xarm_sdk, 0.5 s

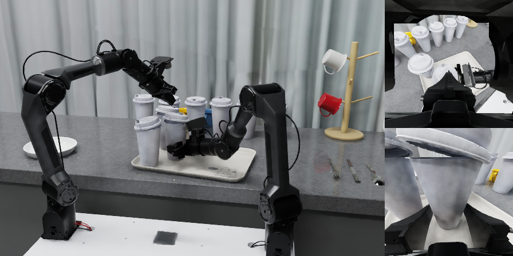R 338 37 49, 53 82 -22, 84 -54 1, 66. L 315 54 217, 58 -47 -67, -60 -80 4, 0. Camera -910 -228 513, 94 16 -30, 17 -99 0
right.set_servo_cartesian([337.6, 37.5, 48.9, 178.2, -77.5, 58.7])
right.set_gripper_position(560)
left.set_servo_cartesian([315.5, 54.4, 216.8, 176.2, -47.8, -33.9])
left.set_gripper_position(0)

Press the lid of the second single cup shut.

right.set_servo_cartesian([337.7, 37.3, 48.9, 178.2, -77.5, 58.7])
right.set_gripper_position(526)
left.set_servo_cartesian([334.8, 48.8, 203.3, 180.0, -47.5, -35.9])
